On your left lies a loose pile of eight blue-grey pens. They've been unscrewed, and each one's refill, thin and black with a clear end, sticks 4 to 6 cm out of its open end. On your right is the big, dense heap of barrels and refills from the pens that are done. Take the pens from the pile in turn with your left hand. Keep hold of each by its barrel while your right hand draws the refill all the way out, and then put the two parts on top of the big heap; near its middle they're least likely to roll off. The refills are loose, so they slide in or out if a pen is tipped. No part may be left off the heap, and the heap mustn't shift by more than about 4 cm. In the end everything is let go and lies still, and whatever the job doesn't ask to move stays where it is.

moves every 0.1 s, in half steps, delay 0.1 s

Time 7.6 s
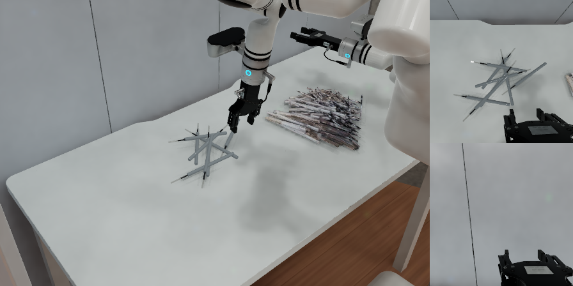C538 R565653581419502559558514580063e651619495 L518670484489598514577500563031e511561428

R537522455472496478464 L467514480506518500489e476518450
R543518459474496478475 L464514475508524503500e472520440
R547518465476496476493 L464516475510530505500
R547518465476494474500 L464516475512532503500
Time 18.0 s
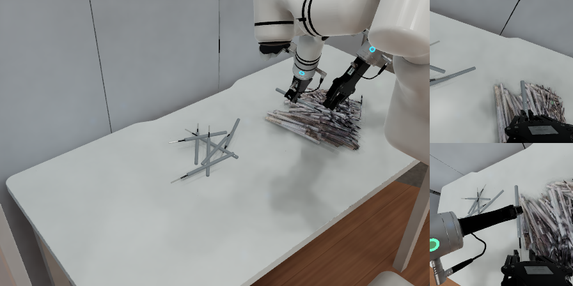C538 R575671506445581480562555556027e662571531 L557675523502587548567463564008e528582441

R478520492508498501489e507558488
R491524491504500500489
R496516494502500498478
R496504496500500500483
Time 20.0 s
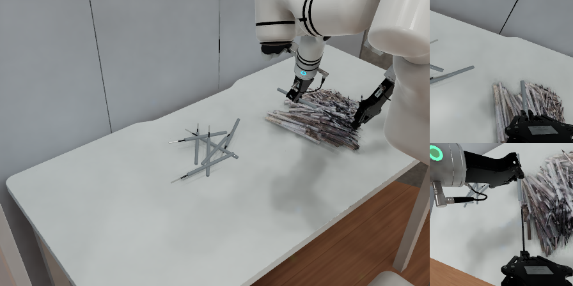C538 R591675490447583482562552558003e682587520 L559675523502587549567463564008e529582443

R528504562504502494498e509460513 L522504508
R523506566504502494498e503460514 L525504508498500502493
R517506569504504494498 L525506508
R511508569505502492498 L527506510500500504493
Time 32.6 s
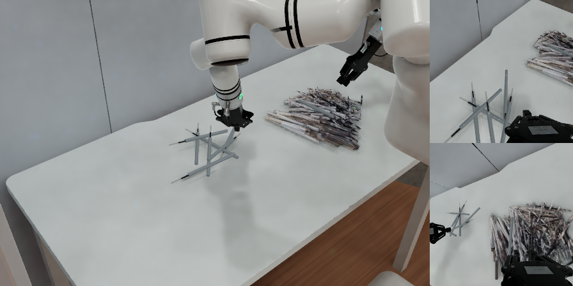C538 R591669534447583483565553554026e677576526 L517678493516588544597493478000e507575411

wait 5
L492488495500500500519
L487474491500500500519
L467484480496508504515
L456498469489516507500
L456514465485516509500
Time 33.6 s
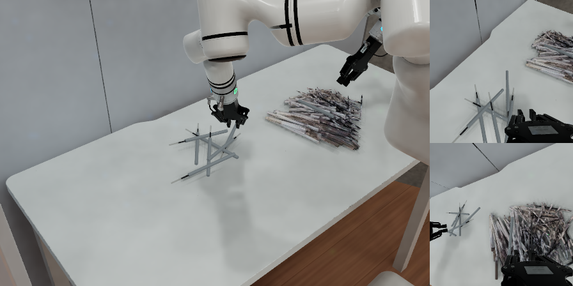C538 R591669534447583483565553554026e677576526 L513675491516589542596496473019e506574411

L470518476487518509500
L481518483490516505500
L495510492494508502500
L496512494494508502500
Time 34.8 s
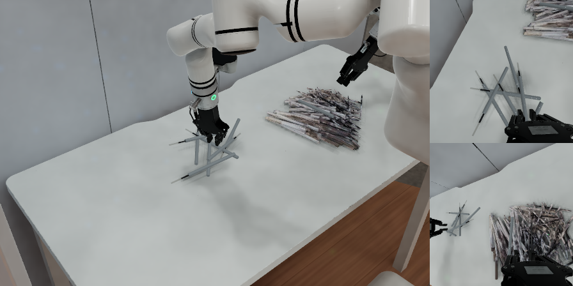C538 R591669534447583483565553554026e677576526 L503682484512597522585501448019e511577422

L502504498
L502502498
L504502498
L504502496
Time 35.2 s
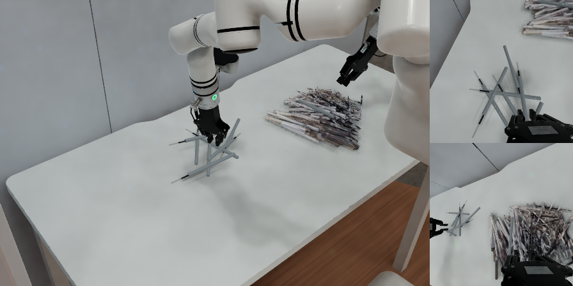C538 R591669534447583483565553554026e677576526 L503682484512597521585501447019e512577423

L502502498
hold
hold
hold
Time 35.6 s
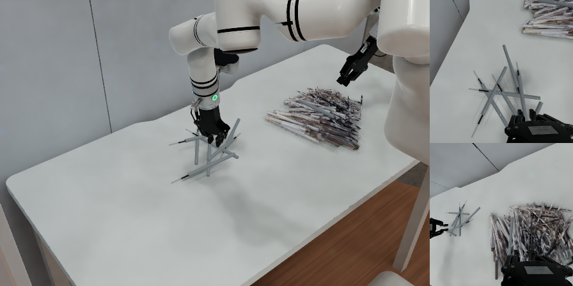C538 R591669534447583483565553554026e677576526 L503683484512597521585501447019e512577424

hold
L504506502
L508510505
L506510504
L504510504498498500500
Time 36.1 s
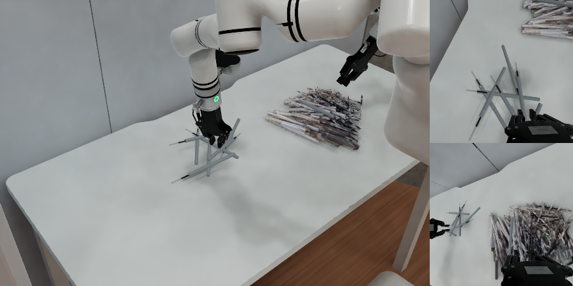C538 R591669534447583483565553554026e677576526 L504684484512597521585501447019e513578424

L504510504
L508510505
L506510504498498502500
L504512506
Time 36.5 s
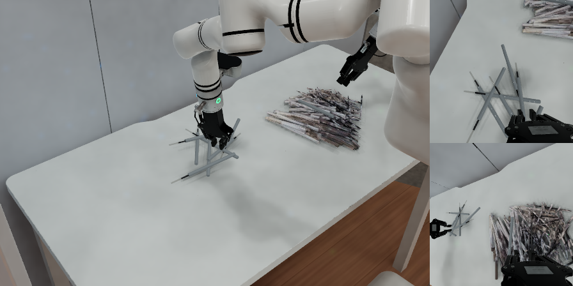C538 R591669534447583483565553554026e677576526 L505686485511597519586500449019e514579426

L503508508
L502510504498500502500
L504512504498498502500
L506512504
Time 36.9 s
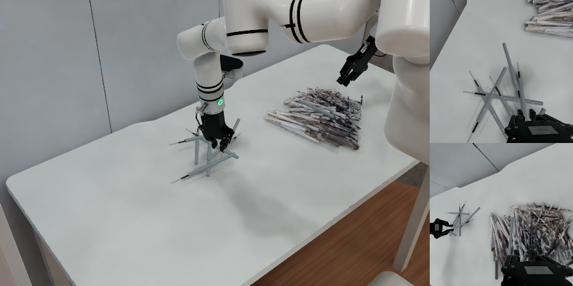C538 R591669534447583483565553554026e677576526 L506688486510598518586500449019e516581429

L502512504498498500500
L500512504
L508510507498498500500
L506510504
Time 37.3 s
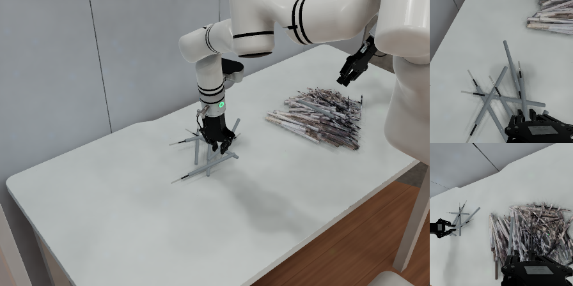C538 R591669534447583483565553554026e677576526 L506691486510598517587500451019e519583431

L504510504
L502508502498500500482
L502504502498500500482
L504500504500500500491
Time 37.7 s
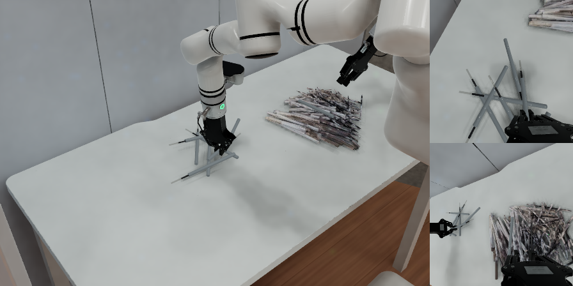C538 R591669534447583483565553554026e677576526 L506692486509598516587500451008e521584433

L502498502502500500493
L498498500502500500493
L490500497500498502493
hold
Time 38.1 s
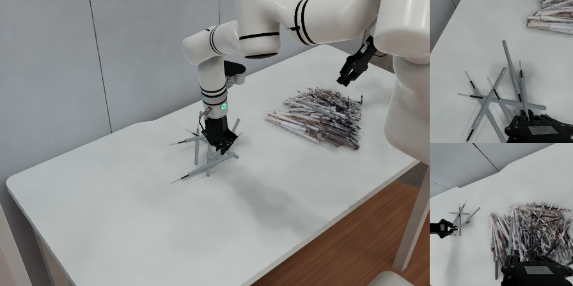C538 R591669534447583483565553554026e677576526 L506692486509598516587500451008e521584433

L506500502
L504500500
L496500498
L496500500
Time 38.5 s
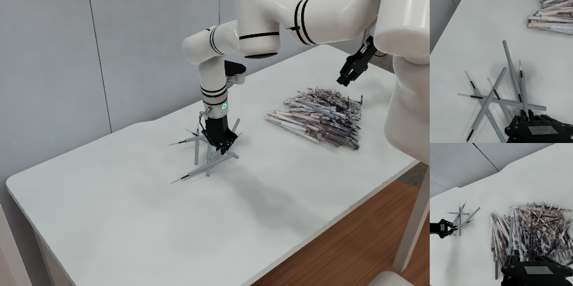C538 R591669534447583483565553554026e677576526 L506692487509598516587500451008e521584433

hold
hold
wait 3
L502488500
L502474500
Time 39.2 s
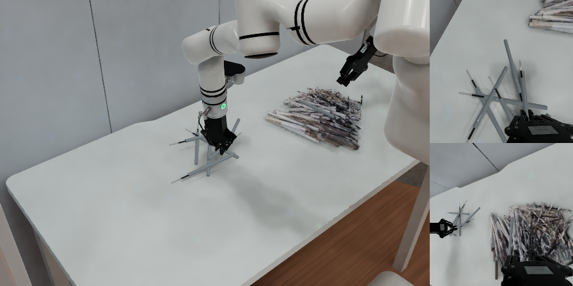C538 R591669534447583483565553554026e677576526 L507692487509598516587500451008e520583433

L500458500500492498493
L504448500500484498493
L522450506500480496493
L531454510502476494493
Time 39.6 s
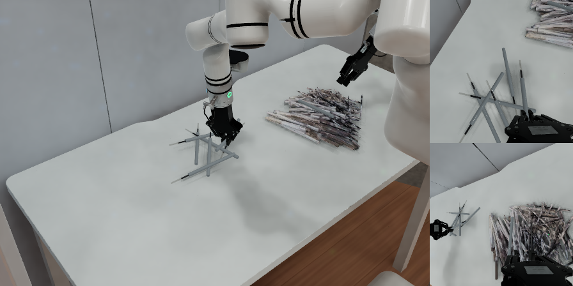C538 R591669534447583483565553554026e677576526 L512683488511598517592496461008e515576429

R492500495500502500500 L543464515502474494493
R486500493 L547472515502474494493
R479498488500502500500 L555478518503476492493
R475498486 L555482518503474492493
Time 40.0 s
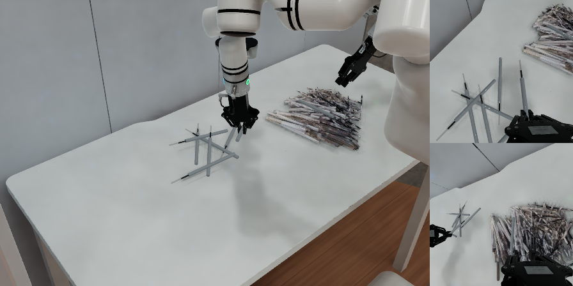C538 R589669533447583484567553552026e676575527 L523677491513597520598491480008e512571428

R469496482502500502500 L557486518502474494493
R467498482504502502500 L559488518504476494493
R467498480 L559490520505476492493
R467496480502500502500 L557492520505474492493
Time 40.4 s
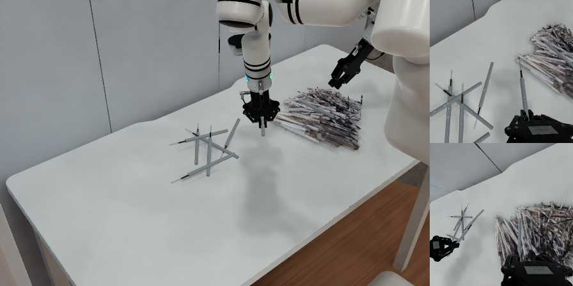C538 R583669530446583486567553552026e673575528 L536675494515596525599485501008e513568429

R465496481 L561494520507474492493e506508506
R467498480502502502500 L567496519507478490493e506516506
R465496481 L565500517507476490493
R467496480 L565502515507476492493
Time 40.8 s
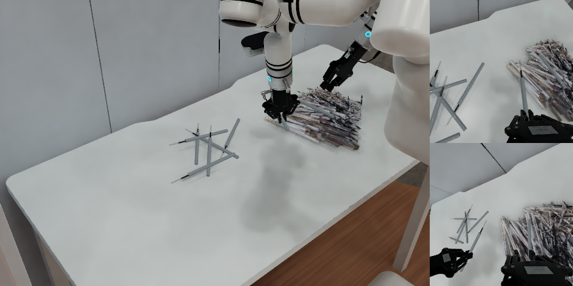C538 R577669526445582487568553550026e668574530 L548675497515594532595478522008e514570431

R465496481502500502500 L569498519509478493493
R467498480502502500500 L567498519507478492493e517536509
R479498486 L539500511504488496493e510534501
R479496488 L534504504504490496493
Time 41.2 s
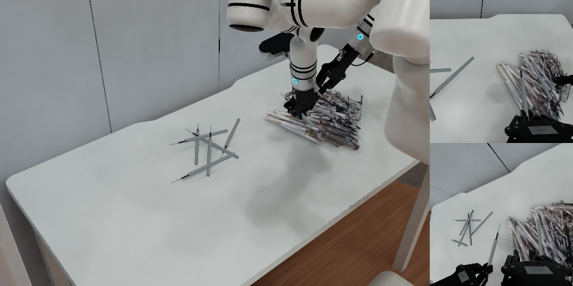C538 R571668523445582489569553549026e664573531 L559674501514591538590472534008e517573434

R481498491502500502500 L534504506504484494493
R479498488 L543502509504486494493
R489500491 L524502504502492498493
R489500491502500500500 L522500504502492498493
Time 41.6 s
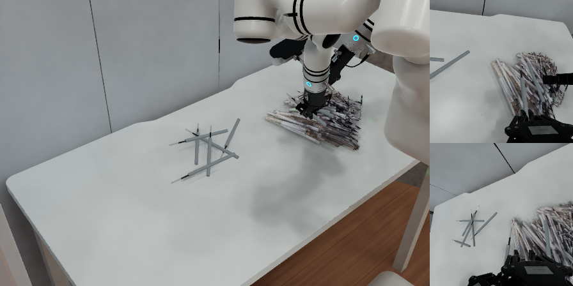C538 R568668521444582489568553550026e660572531 L567674502513590542585468542008e519579434

R488500493 L518500505504486496493
R487498491 L520502503504490496493
R490498493500502500500 L516504501502492498493
R492500495 L514502503502490498493
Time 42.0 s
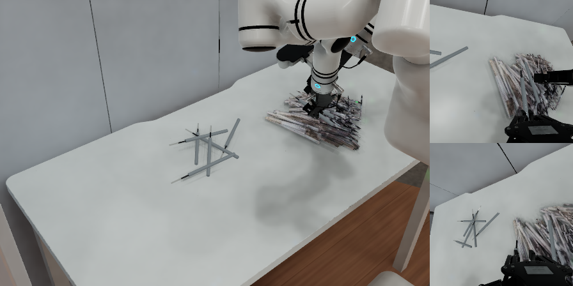C538 R566668520444582491569553549026e658573531 L570674503511589545580465548008e521583435

R490500493e498514498 L516500503504488496493
R489500491e496516498 L514500503504488496493
R492502493 L512502501502492498493
R498502498 L506502500
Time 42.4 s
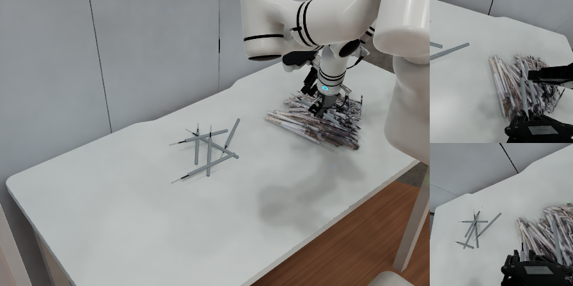C538 R564668518444582491569553549026e657574531 L572674504509587548576463553008e523586434

hold
hold
hold
R491508511
R483518519
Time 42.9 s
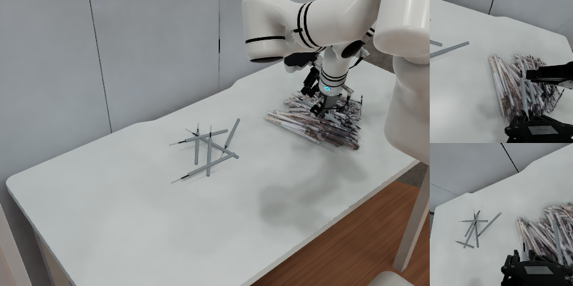C538 R563668519444582491569553550026e656575531 L573675504509587548576463554008e524587434

R477526518500504502500
R473528512
R480526505500500500489
R486522499498500500489
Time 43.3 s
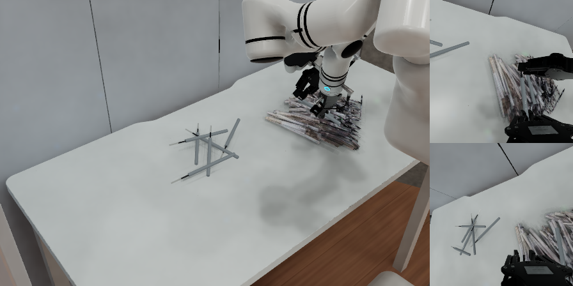C538 R558673523443582492569553549023e653579530 L573675504509587548576463554008e524587434

R492512497498500500478
R498506498498502500484
R500502500500502500493
hold
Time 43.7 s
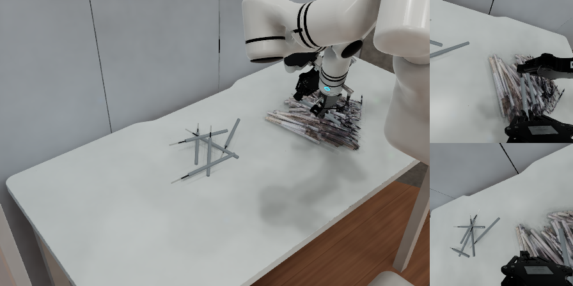C538 R557675523443582492569553548003e651580529 L573675504509587548576463554008e524587434

R491500509
R482500521
R475500536
R471502540
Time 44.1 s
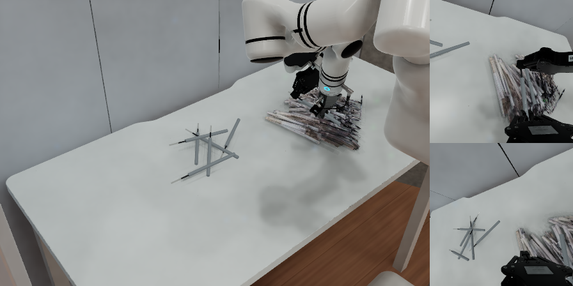C538 R555675527443582492569553550003e648582529 L573675504509587548576463554008e524587434

R469502544
R467502544
R469502542
R469502540
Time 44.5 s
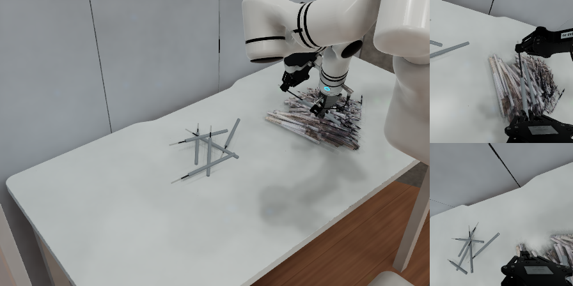C538 R548675536443582492569553550003e642585526 L573675504509587548576463554008e524587434

R474502532
R478502524
R494502522498500498498 L502500504500498500493
R508502525498498496498 L503500508500496500493
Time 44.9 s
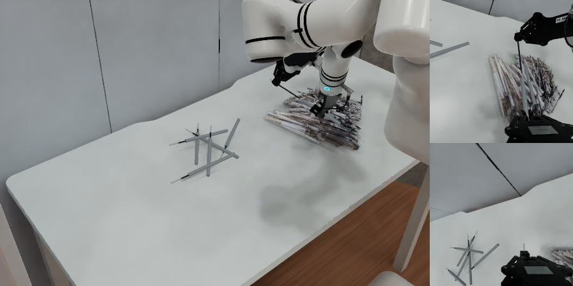C538 R544675543443582492569553550003e635587524 L573675504509587548575463554008e525587435

R530504528500498494498 L508500523500496502493
R544504527501498492498 L514500533498496502493
R562506527501498492498 L519502539498496502493
R570506525503500492498 L521502542500496502493
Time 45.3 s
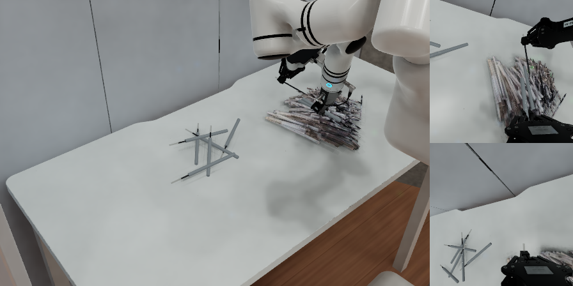C538 R552675547447584490570550552003e636586524 L574675510506588547573464558008e529587439

R577510518503498492498 L523504542500496502493
R579512516503496492498 L525504544498496502493
R579516512503496490498 L527506544498496502493
R576516507503498490498 L527506542
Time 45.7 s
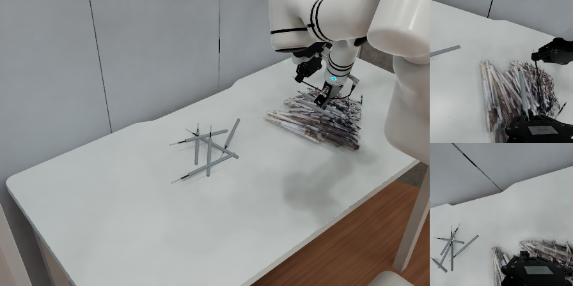C538 R566677549452587490570545555003e645585527 L577676519502589546572466561008e537587446

R548510505 L520504524500500500493
R542512505500500496498 L517504521500498500493e528484522
R542514501500498496498 L512506525500496500493e534482525
R544516499500498494498 L514502529
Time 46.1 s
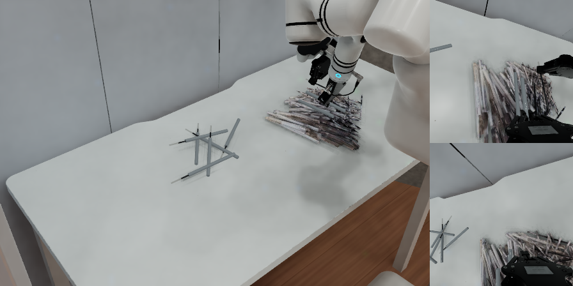C538 R575680549455589490571543556003e651584528 L580678524501589546570467563008e544586450

R532512500 L513504517500500502493
R524512500502498496498 L511506513
R522512500 L511508515498498500493
R520512499500500496498 L509508513e527490514
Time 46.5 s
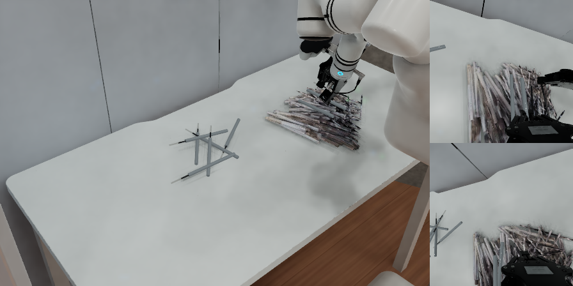C538 R579682549457589490571541557003e654585528 L581679527499589546570468564008e549585452

R520512501500500496498 L511506511e523488512
R518512501502498496498 L509502513502498502493
R516514501 L505508510
R510514501500498494498 L508512505500500502493
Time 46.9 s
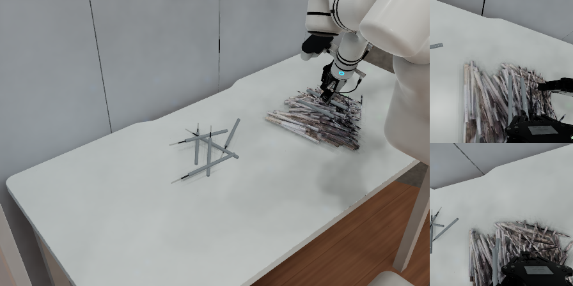C538 R582684549458590490571539558003e655585528 L582681529498589545569468565008e553584454

R508512503 L504510502
R502506500 L506504502
Le506490504
Le504490506
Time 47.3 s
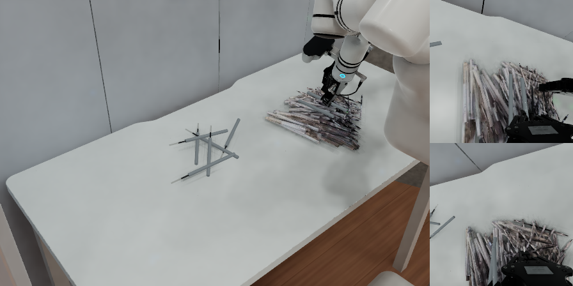C538 R583685549460591489571538559003e654586528 L583683529498589545569469566008e556584454

L500494506
L498496504
L498496504
hold
